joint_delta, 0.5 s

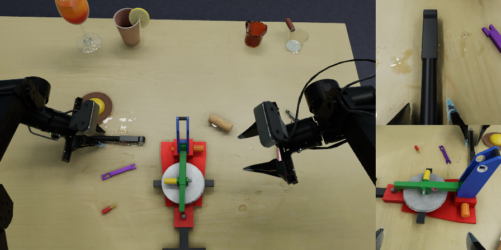R joints 4 117 98 -75 -59 -89, 373 -132 152, -10 86 -50, 99 6 -10, 69. L joints 5 146 122 -74 46 102, 466 213 11, -5 -72 -69, -100 6 1, 32. Camera 158 -11 746, 42 0 -91, -1 -100 0

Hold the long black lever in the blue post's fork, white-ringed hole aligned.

R500500500500500500501 L498497501501490495468
